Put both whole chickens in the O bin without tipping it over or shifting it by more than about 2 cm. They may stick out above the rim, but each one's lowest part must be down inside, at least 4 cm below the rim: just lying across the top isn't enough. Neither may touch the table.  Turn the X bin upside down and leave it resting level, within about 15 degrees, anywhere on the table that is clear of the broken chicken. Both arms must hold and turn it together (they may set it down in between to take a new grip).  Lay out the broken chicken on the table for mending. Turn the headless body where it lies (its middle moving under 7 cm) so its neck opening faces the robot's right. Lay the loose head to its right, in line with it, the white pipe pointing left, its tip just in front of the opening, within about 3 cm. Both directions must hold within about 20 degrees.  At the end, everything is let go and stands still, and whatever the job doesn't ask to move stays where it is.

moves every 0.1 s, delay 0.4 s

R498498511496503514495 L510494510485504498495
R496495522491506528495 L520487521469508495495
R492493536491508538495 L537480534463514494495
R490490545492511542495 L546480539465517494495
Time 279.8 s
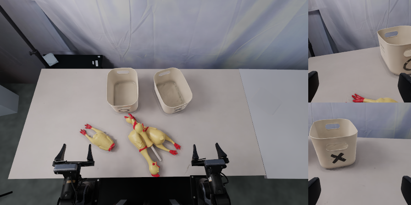C567 R570698278494524597600498507099 L422692276496509600598520502100

R494491533497508528495 L537488530477514496495
R490494534499508529495 L543491532481517497495
R485500539498507533495 L549492539480518498495
R480503545499509540495 L556492548480518501495
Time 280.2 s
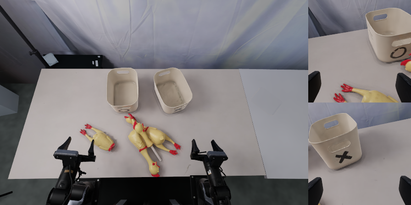C567 R568699284491534593596527499093 L429687284506540591598514487093

R476502548501510544495 L559493551482517502495
R471504548503509543495 L558496552485514503495
R470505549504510543495 L557499553487511504495
R469511550504512544495 L556500553491510503495
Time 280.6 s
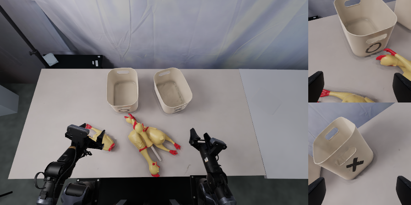C567 R564700296488538592579559486086 L443684296523562575594506466085

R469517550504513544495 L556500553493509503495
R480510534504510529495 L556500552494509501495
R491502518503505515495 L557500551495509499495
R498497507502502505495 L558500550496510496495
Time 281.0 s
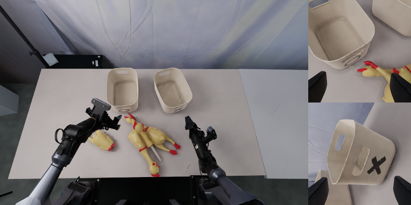C567 R554706311482533593541588476079 L462684315532575558587501451078

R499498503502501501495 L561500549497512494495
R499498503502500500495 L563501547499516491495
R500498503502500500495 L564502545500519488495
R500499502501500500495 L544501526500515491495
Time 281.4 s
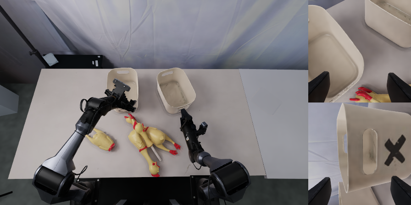C567 R548710320483527595509596474072 L480685335536579550582499442070

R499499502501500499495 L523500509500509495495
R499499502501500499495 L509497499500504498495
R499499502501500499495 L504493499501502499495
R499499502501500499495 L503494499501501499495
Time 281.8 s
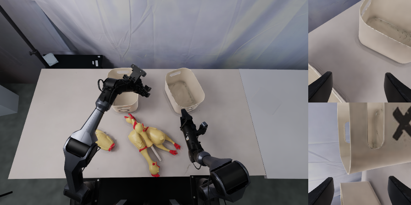C567 R548709321483526595508596475065 L499687352551575542571491430063

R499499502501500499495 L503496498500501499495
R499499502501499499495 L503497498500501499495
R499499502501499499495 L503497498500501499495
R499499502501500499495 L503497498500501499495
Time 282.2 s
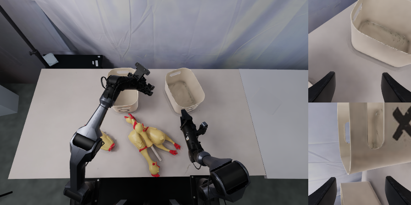C567 R548709321483526595508596475058 L502688353554574539567489427056

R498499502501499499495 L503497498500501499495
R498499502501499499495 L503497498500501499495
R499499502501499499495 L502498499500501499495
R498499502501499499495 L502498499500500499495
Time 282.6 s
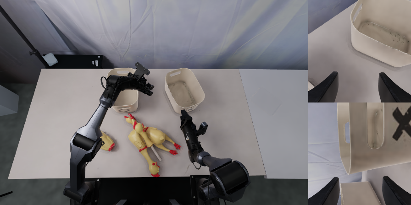C567 R548709321483526595508596475051 L502688353554574539567489427048

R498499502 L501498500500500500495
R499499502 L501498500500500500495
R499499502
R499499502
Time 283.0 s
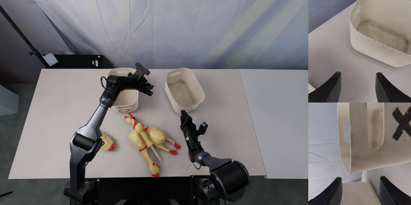C567 R548709321483526595508596475044 L503687353555574539567489427041

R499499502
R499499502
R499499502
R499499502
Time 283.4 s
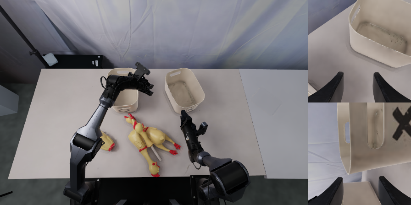C567 R548709321483526595508596475042 L503687353555574539567489426036

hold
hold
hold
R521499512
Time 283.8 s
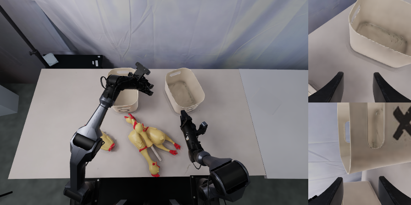C567 R548709321483526595508596475042 L503687353555574539567489426036

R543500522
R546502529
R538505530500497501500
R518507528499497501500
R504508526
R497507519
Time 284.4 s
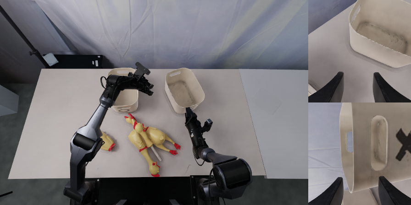C567 R557709326485525596508597476042 L503687353555574539567488426036

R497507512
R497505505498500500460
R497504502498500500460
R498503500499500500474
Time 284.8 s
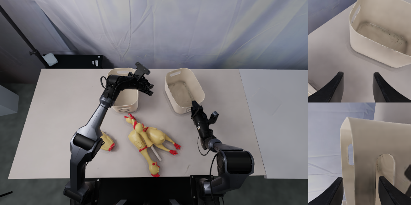C567 R564710336483524596508597477042 L503687353555574539567489426036

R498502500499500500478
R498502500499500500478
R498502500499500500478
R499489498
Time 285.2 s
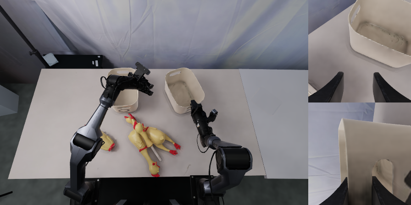C567 R563711338482524595508597477023 L503687353555574539567489426036

R499475497
R504465490498500501490
R507457484499500501490
R502465473502493501490
R496479464504487501490
R476488461504481502490
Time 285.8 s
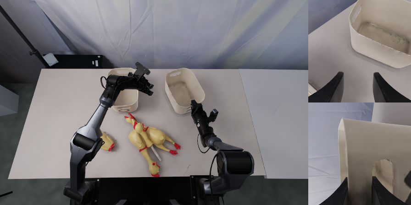C567 R563710337483528594509596473023 L503687353555574539567489426036

R458486463504477503490
R448480466505477503490
R445477468506477503490
R461480478505485503490
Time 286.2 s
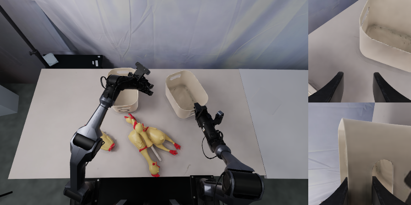C567 R564703328475531592512595471023 L503687353555574539567489426036

R479484488504492503490
R492486495504497503490
R497487498504499503490
R498487499504500503490
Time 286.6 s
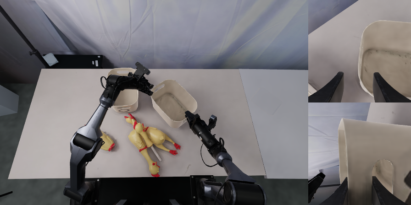C567 R550702317454531583519595475023 L503687353555574539567489426036

R498487499504500503490
R498487499504500503490
R498487499504500503490
R498487499504500503490
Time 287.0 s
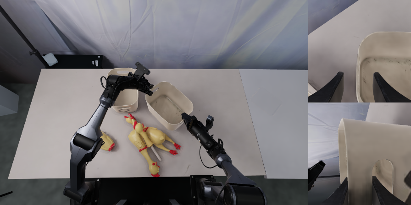C567 R547701316450531581520595476023 L503687353555574539567489426036

R498487499504500503490
R498489499503500503490
R499493500502500503490
R500496500
R500498500
hold
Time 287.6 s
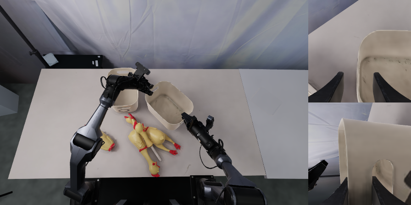C567 R547699315449529581519596478023 L503687353555574539567489426036

hold
hold
R501498501
hold
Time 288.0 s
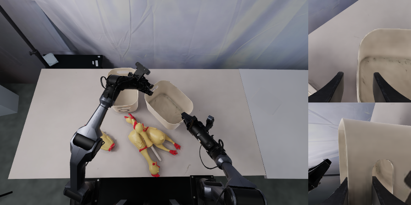C567 R546698315449527581517596479023 L503687353555574539567489426036

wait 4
L504512503500500499495
L509525505499501499495
L513535508499501499495
L516538508499502498495
L515531506500502498495
L513523505500502498495
L510511503501501498495
L507503501502501498495
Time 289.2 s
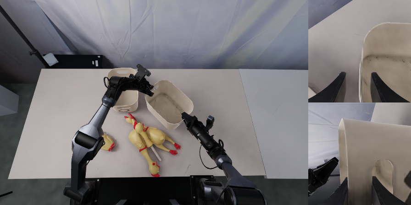C567 R546698315449527582517596479023 L504695355555575537567487427029

L505499501502501498495
L504499501501500499495
L502498501501500499495
L502498501501500499495
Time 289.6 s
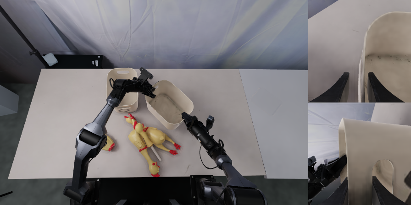C567 R546698315449527582517596479023 L507703356556575535566485426021

L501499502501500499495
L501499502501500499495
L501498501501500499495
L501499502501500499495
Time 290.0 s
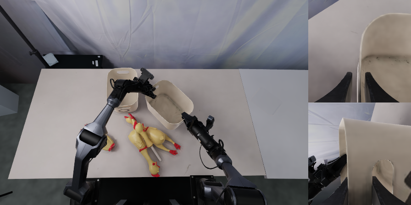C567 R546698315449527582517596479023 L508703356557574535565485425014

L500499502501500500495
L500499501502501500495
R502502501 L500497499502503501500
R502502501 L500496498502503501500
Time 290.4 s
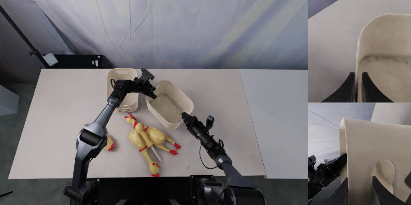C567 R546698315449527582517596480023 L509703355557574535565485426007

R502502501 L500496498502503501500
R501499499504493492506 L493492491501501503508
R499495498510485484500 L486488484499499506500
R498491497516479477500 L481484480499497507500
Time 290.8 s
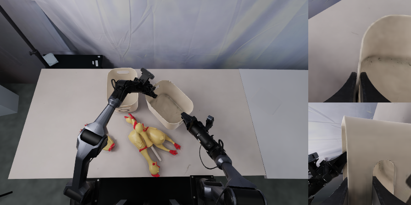C567 R545698315448526581518596481023 L509704356557574536567484428004

R495490497519475472500 L480481480499495506500
R493492496521475470500 L481482481501495506500
R492495495522475468500 L482483483502495506500
R492496496523477467500 L484481486504495505500
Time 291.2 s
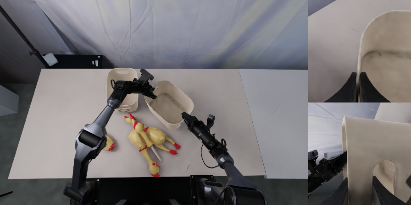C567 R546695315443525579525596488023 L507702354554576536568485429003

R494495497524478467500 L486479489506495504500
R495494500526480467500 L489477492508495502500
R496493501527481467500 L491475495510495501500
R497492503529483467500 L493474498513495500500
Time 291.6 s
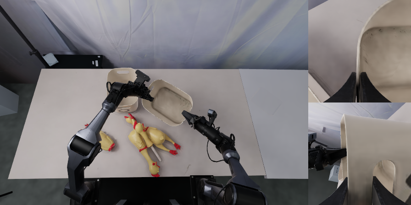C567 R546689316433524570550585518023 L501697348547580538575486435004

R498491504530484467500 L495473499515495499500
R499489506532485468500 L496471503517496498500
R500488508534486468500 L497470505518496497500
R500486509535488468500 L499468508521497496500
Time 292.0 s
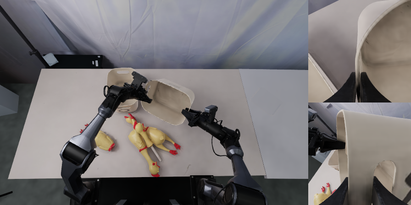C567 R545684317428527564565558549023 L497692344543579544579491440004

R500487510536489468500 L500466511524497495500
R501486512536490468500 L501464514530498491500
R502485515537491468500 L502461517536498488508
R503485517537492468514 L503457520541500486500
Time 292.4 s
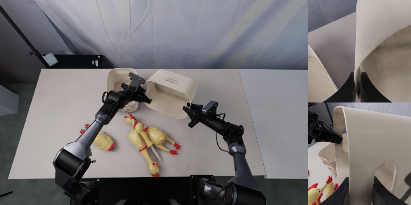C567 R546677320427526564569520570023 L496686344541571557583496445005

R503486519537492469500 L505455521542501485500
R504487521534494471496 L505452521542502484500
R505484523533495474488 L506451523542502482500
R506483525533496473492 L508452524541503482500
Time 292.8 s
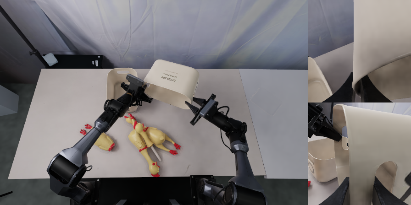C567 R547669324428521567561474574026 L497679348544548576586502449005

R506483526533497472500 L507454524541503482500
R507484528532498470500 L508453525540503482500
R508484529532498469500 L508451525541503483500
R509484531531499468506 L508450526540504482500
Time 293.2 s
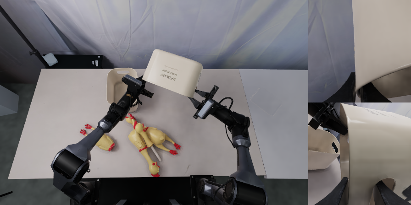C567 R548660330428514568543432559029 L500669357550505587586508450005

R509486533530500466500 L508452526540504482500
R507496525520502475490 L504466514527503489500
R505507517510503484490 L499480503515501495500
R505513512503503491475 L497488498508499499500
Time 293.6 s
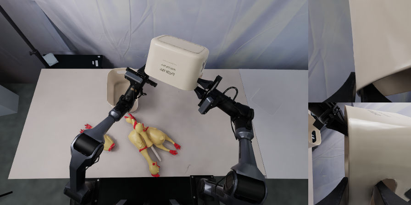C567 R550650338428507569520407530028 L504658369549460578586510451005

R504514511501503493475 L496490496505499500500
R504514510500503493476 L496490496505499500500
R504512510501504495490 L497490495504499500524
R504509510502504496490 L497490495504499500524
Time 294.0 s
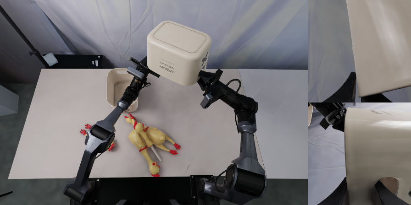C567 R551644342428506569501400510025 L507650375545437563586512451006

R504506510502504498490 L496515495493500508513
R504503510502504501490 L495540494482500517500
R504501510502504502490 L484550482475500522500
R504500510502504503477 L474548472472499523500
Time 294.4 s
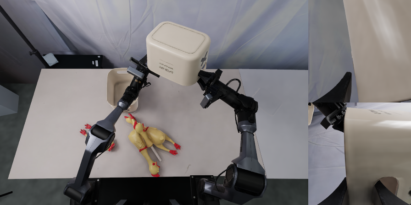C567 R550645342428507569498400508025 L507650375545436562586513451022

R504503510501504502478 L459531455475499519500
R504505509500504501478 L450517443479499517500
R507537511497508498479 L447514440482496518540
R509567512494511495481 L450516439484494521540
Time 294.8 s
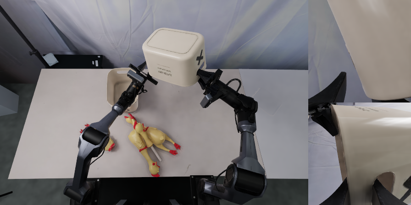C567 R550643343428504569499400505022 L505665371556462573582519447029

R510591513492513492491 L463534444485491530539
R510592513493514492495 L473550450486488538520
R507588511494513493500 L480554451486494544507
R507592510492513492500 L482552449484500545500
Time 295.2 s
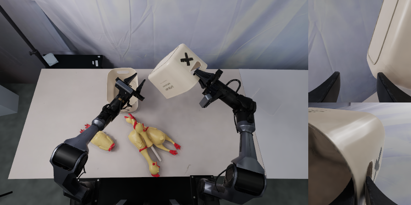C567 R550647343428503570501400505008 L490674352559495581579522443055

R508596509491513491500 L480540450484509544500
R507597507491513491500 L479531452485515544500
R508604505489513490497 L471525453484520542500
R510628502483512488497 L465520454483522541500
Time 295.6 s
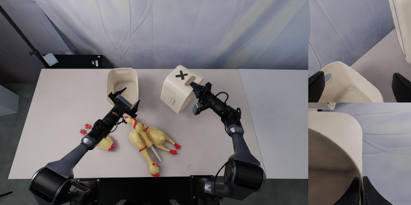C567 R553675345438513578494401512003 L480688335545533583570545444084

R511629497479510487495 L457518452481525538500
R514638492474508484494 L450519451478524536500
R500500500500500500494 L500500500500500500500
R500500500500500500495 L500500500500500500500
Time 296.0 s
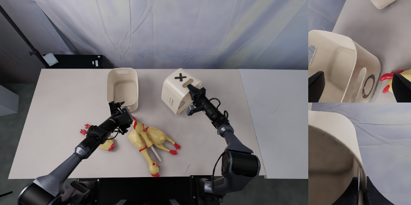C567 R551682349446501584499400501006 L472699319532568566532558425084

R500517501493500499494 L502496505503499498500
R500518501494500498495 L496502497499503503500
R499518501495500498495 L498501498
R498517501495500498495
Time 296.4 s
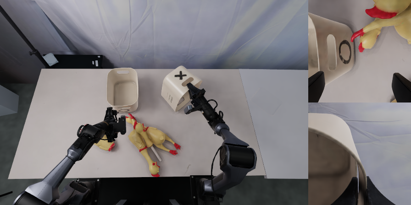C567 R551682350448492585504400493006 L463703309522584549504550413084

R498518501495500497495
R498518501495500497495
R498518501495500497495
R498518501495500497495
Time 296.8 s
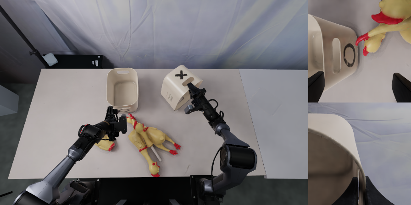C567 R552682351449493585505400494005 L463703309522584550503551414084

R498518501495500497495
R498517501495500497495
R498516501495500498495
R499515501495500498495
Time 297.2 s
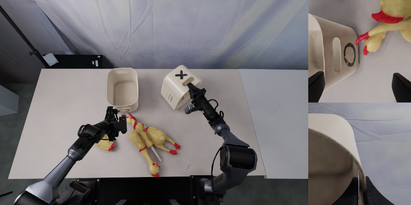C567 R552682351449493585505400494005 L463703309522584550502551414084

R499515501495500498495
R499515500495500498495
R499515500496500498495
R499515500496500498495
R499515500496500498495
R499515500496500498495
R499515500496500498495
R499515500496500498495
R499514500496500498495
R499514500496500498495
R499514500496500498495
R499514500496500498495
R499514500496500498495
R499514500496500498495
R499514500496500498495
R499514500496500498495
R499505500496500498495 L525500495500492487460
R499496500496500499495 L550500491500484473460
R500487499493501499495 L570499490499480463467
R500478497492503500495 L579496492497480459486
R499469493491504501496 L581498495494484460500
R498460491491504503497 L581502496492487462500
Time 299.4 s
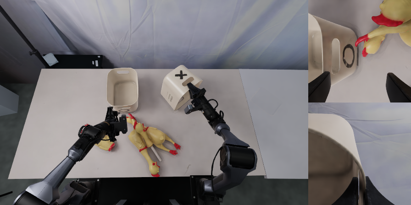C567 R552682351448493585504400495005 L466704308525583551510550414059

R496452489492503504498 L580504496490489465500
R495445489495503504498 L581502497489490465500
R495442489496504504498 L582501498488491464500
R495442488495504504498 L582501498488492463500
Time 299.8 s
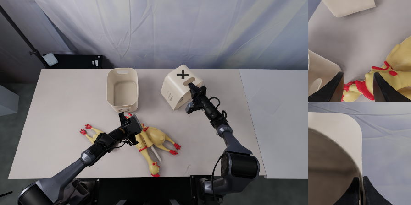C567 R553681350453508588500400509003 L491703306546569556547535419036

R495443488495504504498 L577503500486489462500
R495444487494504504498 L572504503484486461500
R496455489498502503498 L561505509482481460500
R497466492501501503498 L552506513481478460500
